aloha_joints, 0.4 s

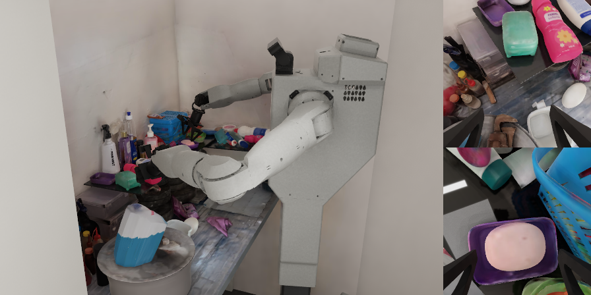R joints -66 -84 81 86 -41 -36 42, 577 -590 339, 37 15 -92, 62 -77 12, 88. L joints 74 57 -89 -110 82 32 -8, 617 89 392, 51 -55 -66, -73 -69 0, 71. Torso joints -63. Base. Camera 152 1581 1077, 10 -93 -34, -99 -11 0
[1.286, 0.998, -1.562, -1.917, 1.435, 0.554, -0.142, 0.79, -1.146, -1.465, 1.415, 1.493, -0.719, -0.621, 0.735, 0.98, -0.063, 0.000, 0.000, 0.000]

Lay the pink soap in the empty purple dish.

[1.286, 0.998, -1.562, -1.917, 1.435, 0.554, -0.142, 0.80, -1.133, -1.460, 1.424, 1.485, -0.736, -0.597, 0.711, 0.99, -0.063, 0.000, 0.000, 0.000]
